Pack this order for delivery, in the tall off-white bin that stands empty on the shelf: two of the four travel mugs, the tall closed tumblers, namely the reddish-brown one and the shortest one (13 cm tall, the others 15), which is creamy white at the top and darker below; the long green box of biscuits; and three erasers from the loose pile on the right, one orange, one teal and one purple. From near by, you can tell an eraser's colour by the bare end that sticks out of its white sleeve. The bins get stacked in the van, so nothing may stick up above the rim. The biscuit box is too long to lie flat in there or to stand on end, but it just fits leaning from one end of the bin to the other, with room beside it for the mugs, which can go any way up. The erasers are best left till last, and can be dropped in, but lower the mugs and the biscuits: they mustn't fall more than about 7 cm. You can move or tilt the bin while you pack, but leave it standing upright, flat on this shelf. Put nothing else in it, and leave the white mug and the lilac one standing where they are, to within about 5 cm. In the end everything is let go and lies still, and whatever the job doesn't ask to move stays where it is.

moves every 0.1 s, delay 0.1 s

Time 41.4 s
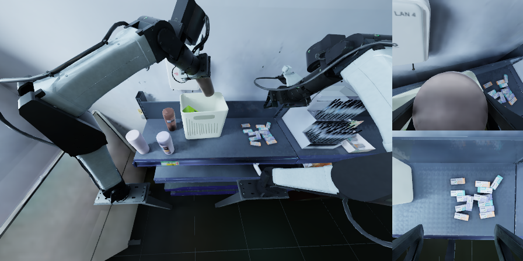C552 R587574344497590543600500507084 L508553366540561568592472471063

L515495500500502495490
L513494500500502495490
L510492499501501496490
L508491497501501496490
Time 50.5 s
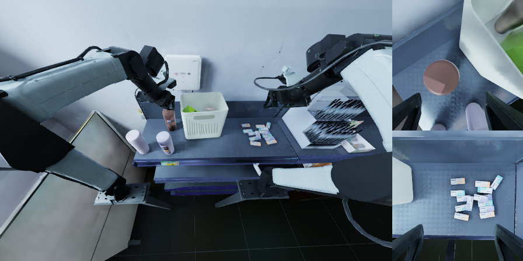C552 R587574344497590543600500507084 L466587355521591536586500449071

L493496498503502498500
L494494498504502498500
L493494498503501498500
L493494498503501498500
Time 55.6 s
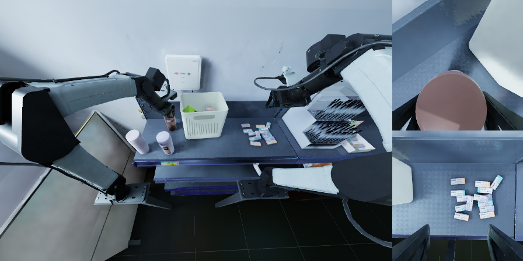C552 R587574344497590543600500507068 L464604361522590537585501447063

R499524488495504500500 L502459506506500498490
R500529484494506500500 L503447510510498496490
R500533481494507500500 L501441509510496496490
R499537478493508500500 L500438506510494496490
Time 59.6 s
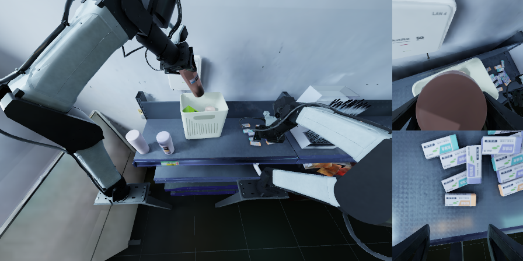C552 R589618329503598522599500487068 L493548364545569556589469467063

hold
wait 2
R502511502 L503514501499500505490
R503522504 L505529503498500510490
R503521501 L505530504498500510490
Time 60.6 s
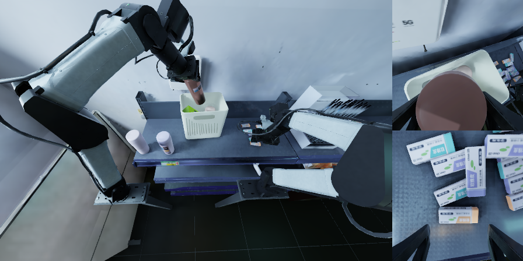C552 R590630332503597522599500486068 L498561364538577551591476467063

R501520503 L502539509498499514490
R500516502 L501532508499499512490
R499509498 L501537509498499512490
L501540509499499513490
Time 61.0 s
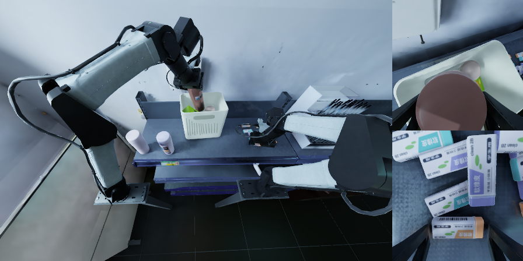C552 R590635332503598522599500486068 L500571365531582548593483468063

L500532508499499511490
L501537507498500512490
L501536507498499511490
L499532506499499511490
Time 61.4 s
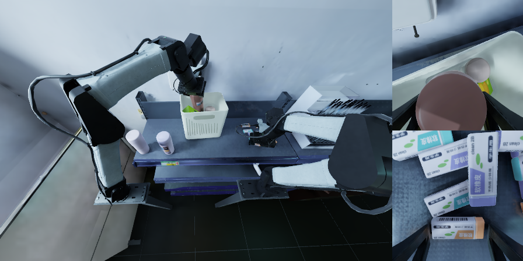C552 R590635332503598522599500487068 L502580367525585546594489469063

L499531505498499510490
L499528506499499509490
L498525506499498508490
L498523505499498507490
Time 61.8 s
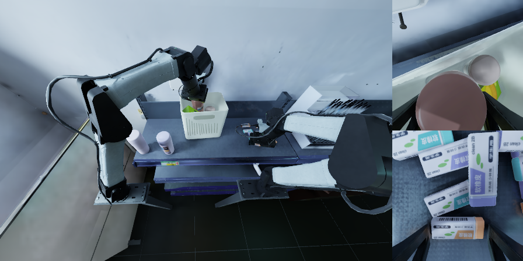C552 R590635332503598522599500487068 L504588368520588544595494469063

L497520504499498506490
L497517503499498506490
L497516503499498505490
L498516502499498505490
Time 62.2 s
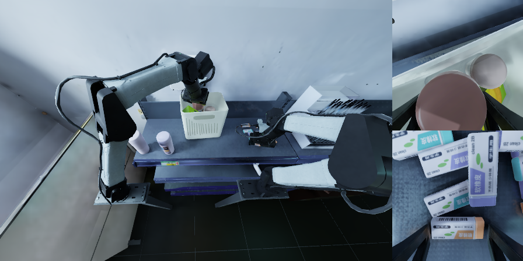C552 R590635332503598522599500487068 L504592368517589542595496469063

L498515502499499505490
L498514502499499505490
L497512503499499504490
L496509503500499504490
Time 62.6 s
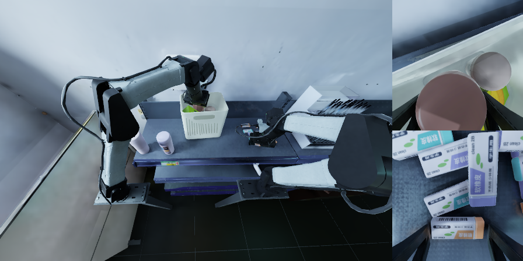C552 R590635332503598522599500487068 L505595368516590541595497469063

L496505502500499503490
L496504502500499503490
L496504502500499503490
L496504502500499503490
L496503502501499503490
L497501502
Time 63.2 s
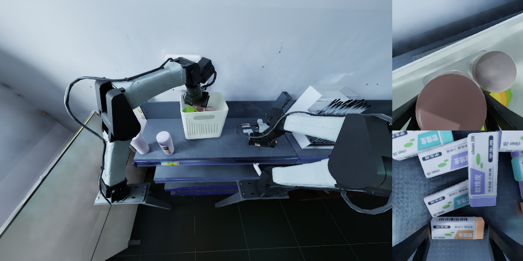C552 R590635332503598522599500487068 L505596368514590540595499469063

L498500501
hold
hold
hold
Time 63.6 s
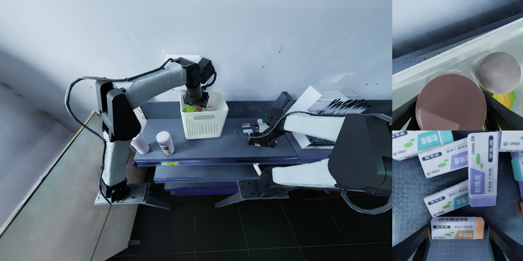C552 R590635332503598522599500487068 L504596369513590541595500470063

hold
R500500500500501500474 L500500500500500500514
R500500500500501500474 L500500500500500500508
R500500500500501500488 L500500500500500500505
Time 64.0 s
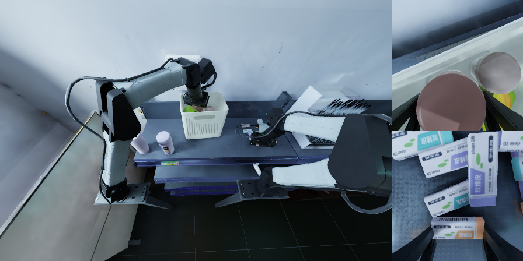C552 R590635332503598522599500487052 L504596369512590542595501470073

R500500500500500500491
R500500500500500501491
R500500500500500501491
hold
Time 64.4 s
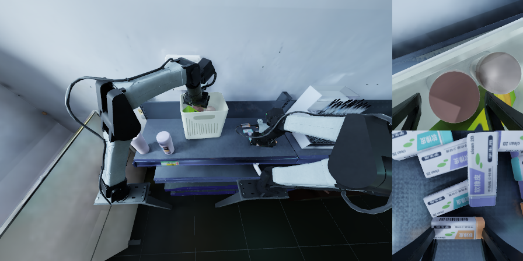C552 R590635332503598521599500487052 L504596369512590542595501470071

R501484506503500500490 L496486496500500499500
R502469512506500499490 L492471492501500498500
R499451516507499499490 L484456493504501491500
R496439518508499499490 L480441496509501484500
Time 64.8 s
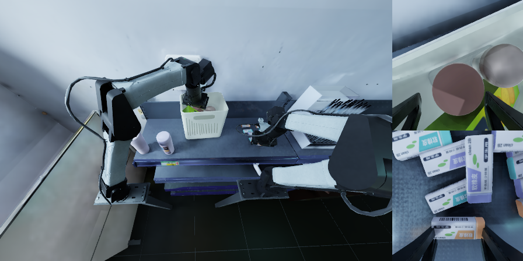C552 R591629333503598521599500486052 L502595367511591540595502470071

R489435521506499501490 L479425490510502481500
R484434524503500502490 L478418489510502483500
R481440524503501502490 L479439482508503489500
R481451521503501503490 L478460477506504495500
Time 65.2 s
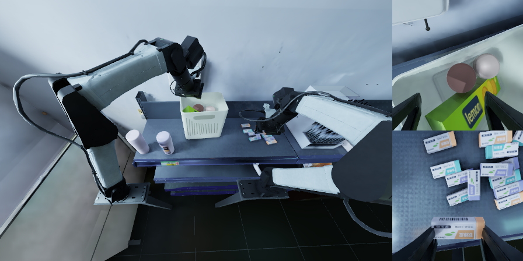C552 R587608340502597524599501487052 L497575364524583549595490470071

R481459515502502503490 L473475473505503498500
R486472510 L478483480503503499500
R482471511503501501490 L478484480504503500500
R478469509502500501490 L475485477504503501500
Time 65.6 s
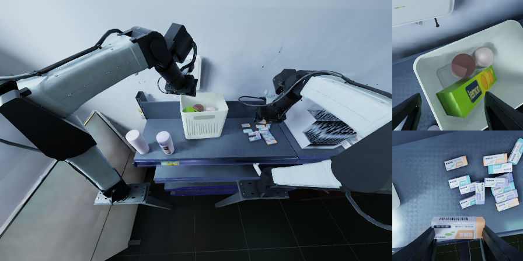C552 R582598344500597525599503487052 L490570357526582551594491467071

R475463512503499500490 L470484472505503502500
R483473509503500500490 L477482480505502501500
R481476507504500500490 L474483480506502501500
R477476505504499500490 L470488477505502503500
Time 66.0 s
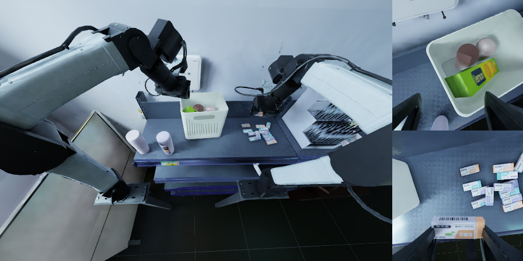C552 R575589347498596528599505489052 L484567350526581553594493465071

R470470507505498500490 L464488472505502504500
R478476506504499499490 L472486479505501502500
R477479505505499499490 L474486480505501502500
R473480504506499498490 L474491480504501503500
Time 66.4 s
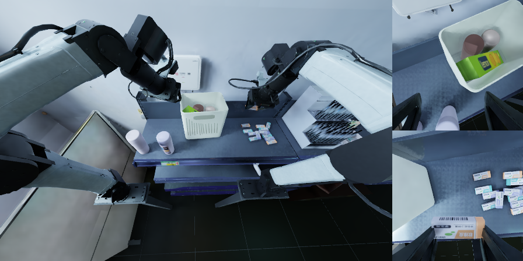C552 R566581349495594533600507493052 L476564342524579556593497464071

R466476504507498498490 L470493477503502504500
R477481503506499498490 L476491482504501502500
R477483504506500498490 L485492490503501501500
R473483505507499498490 L491497496
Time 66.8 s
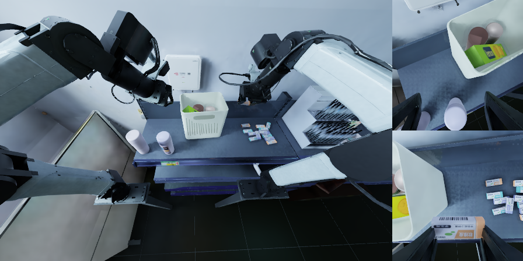C552 R555576351494592538600508498052 L470562337524578557593499463071

R464481507509498498490 L493500498
R474484506508499498490 L494500498
R473488509508500498490 L494500498
R470491512508500498490 L494499498
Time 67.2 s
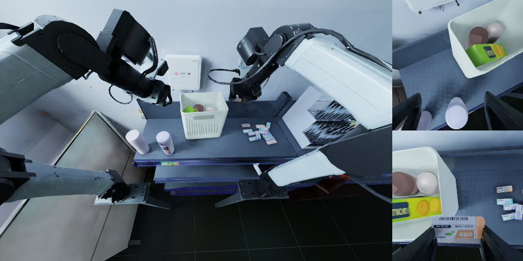C552 R544572352492590543600507504052 L470562336523579557593500462071

R462493513508500498490 L495498499
R462498514506501497490 L497497499
R465500514506502497490
R470500514506502497490
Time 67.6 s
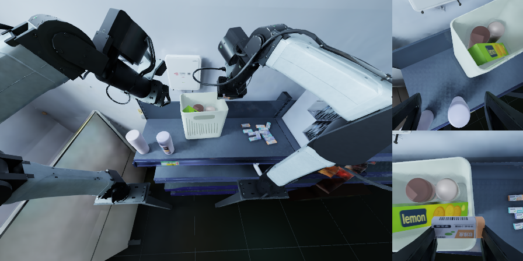C552 R530573356492588547600505507052 L468562336523579557593501462071

R478498511505502497490
R482497510505502498490
R485497508504502498490
R486498507504502498490
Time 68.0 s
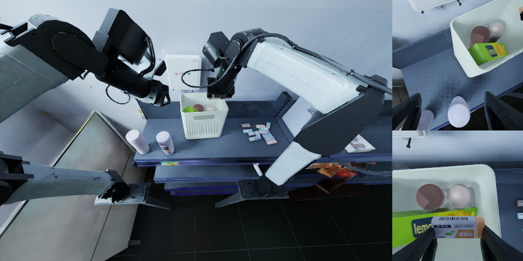C552 R523575358494587548600503507052 L468562336523579557593501462071

R488498506503501498490
R490498505503501498490
R492497505503501498490
R492498504503501498490
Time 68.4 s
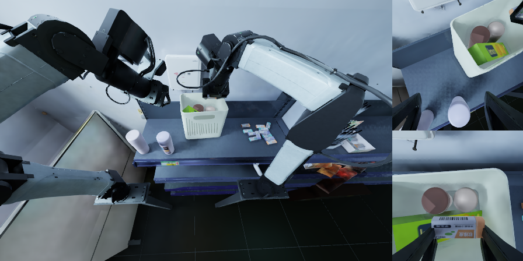C552 R519576360495587549600502507052 L468562336523579557593501462071

R492498504503501498490
R492498503503501498490
R495496502503501498490
R497495501503501498490
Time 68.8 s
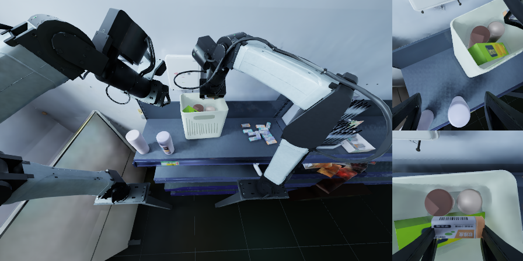C552 R517578361495587549600502506052 L468562336523579557593501462071

R499494501503501499490
R500495501
R500495501
R500495501
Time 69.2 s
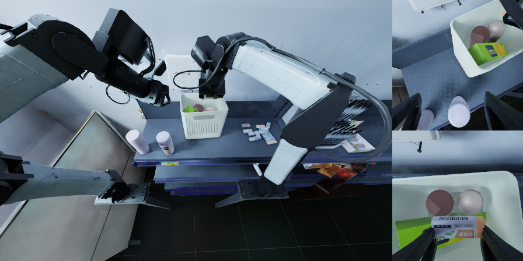C552 R517577361496587549600502506052 L468562336523579557593501462071

R500496500
R500498500
hold
hold
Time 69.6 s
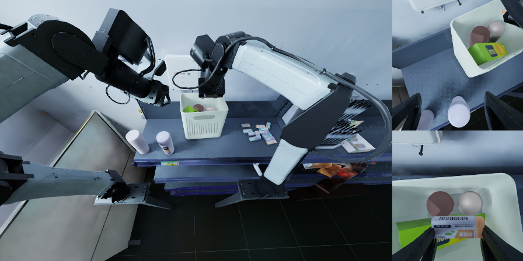C552 R517576361496586551600501506052 L468562336523579557593501462071

hold
hold
R514499496497501500514
R529498492494502500513
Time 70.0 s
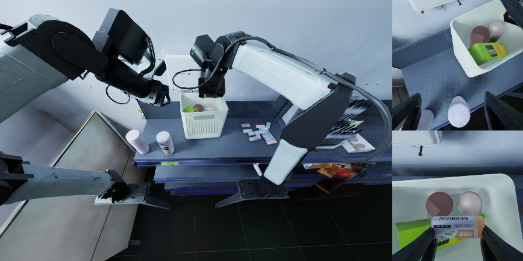C552 R517576361497586551600500506055 L468562336523579557593501462071

R525497492494501500509
R533494490493502502500
R536493486492501502500
R543493484491501503500
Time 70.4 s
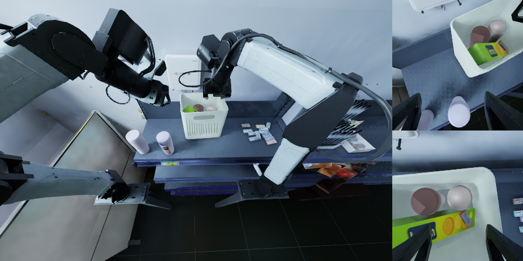C552 R527576360502590544600498501064 L468562336523579557593501462071

R532495486493500503500
R531499484493499503500
R534504482491499502500
R542505481490500502500
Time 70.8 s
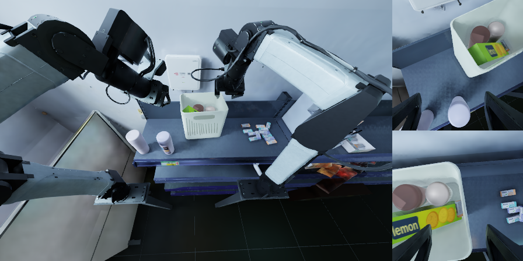C552 R539575357503592538600498497064 L468562336523579557593501462071

R530502485493499503500
R528504484494498503500
R531509482493498503500
R540512480492499502500
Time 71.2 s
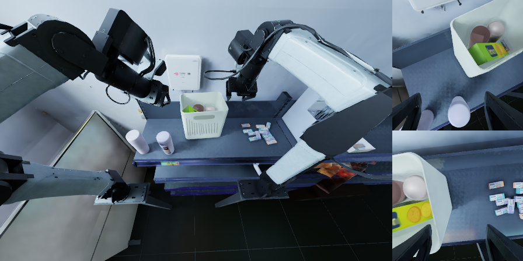C552 R550576355504595532600498494064 L468562336523579557593501462071

R528508483494498503500
R526511483495497503500
R528516482494497503500
R535519483494498503500
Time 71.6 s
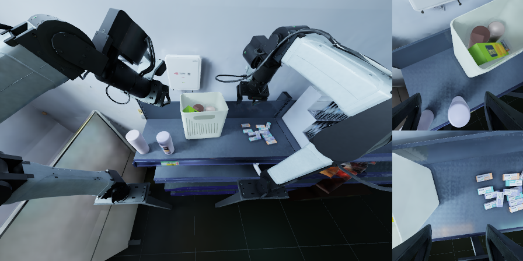C552 R562580351505596526600497491064 L468562336523579557593501462071

R523513487497497503500
R521516487498496504500
R523520487499496504500
R530526484498497503500
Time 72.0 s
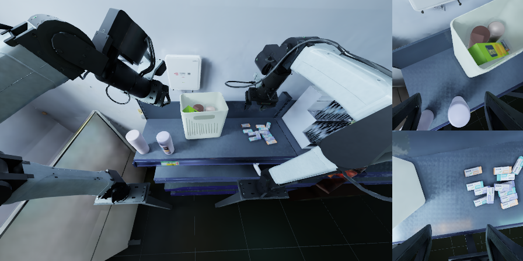C552 R572585349505597524599497490064 L468562336523579557593501462071

R519519486498496503500
R518521486498495503500
R520524488500495504500
R526529485499496504500
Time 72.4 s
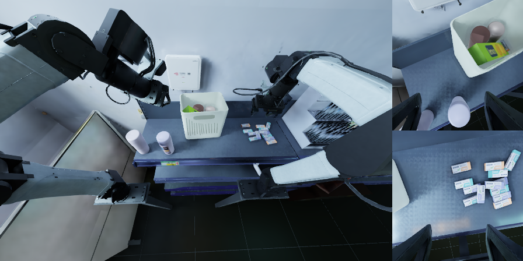C552 R581592346506597522599497489064 L468562336523579557593501462071

R516522487499496504500
R513524488500495504500
R514527490501495504500
R517530488500496504500
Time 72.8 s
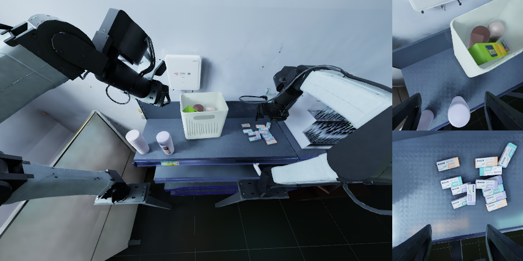C552 R589600344506597522599497489064 L468562336523579557593501462071

R513525490499496504500
R507522492500495504500
R503521495500496504500
R500521495500496504500
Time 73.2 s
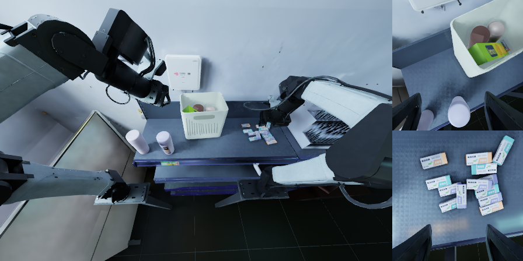C552 R595607343506597522599496490064 L468562336523579557593501462071

R499519495500497504500
R498518495499497504500
R498517495498498504500
R498517495499498504500
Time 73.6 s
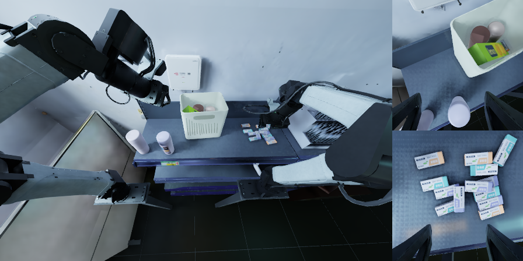C552 R596610344506597523600496491064 L468562336523579557593501462071

R499518495498499504500
R498518494498498505500
R497515494498498505500
R496512493498498505500
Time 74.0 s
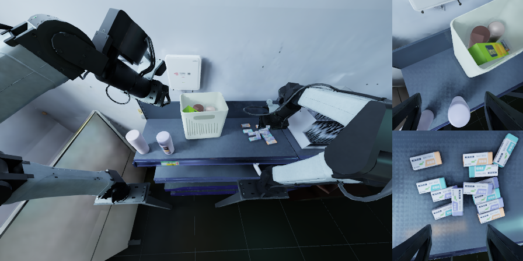C552 R597613344506597522600496491064 L468562336523579557593501462071

R495510494499498504500
R495509495499499504500
R495509495499499504500
R495509494499499504500
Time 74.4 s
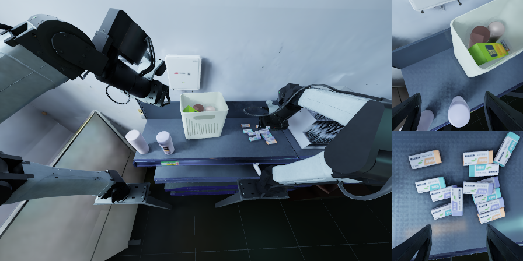C552 R596614344505597522600496492064 L468562336523579557593501462071

R496507496499499504500
R497503498
hold
hold
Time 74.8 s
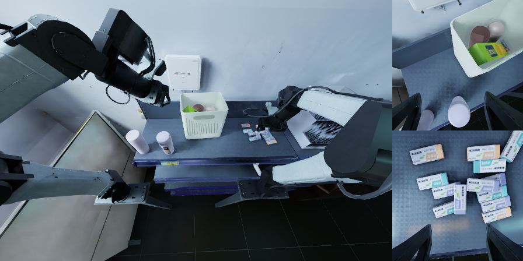C552 R595615343502598521600500493064 L468562336523579557593501462071

hold
hold
hold
R502513502500500500472
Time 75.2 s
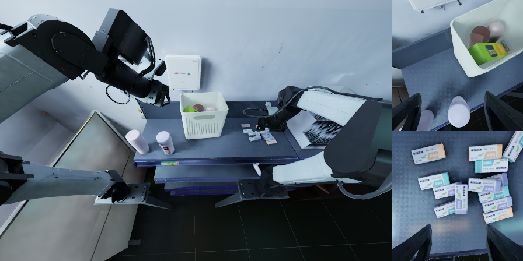C552 R595615343501598521600500493064 L468562336523579557593501462071

R504524504500500500472
R502522501498500500486
R501521499
R501518503
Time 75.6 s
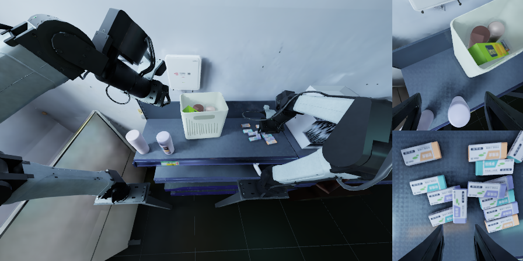C552 R596622344502598522600500492036 L468562336523579557593501462071

R501519502
R501516500
R501512500
R501510501
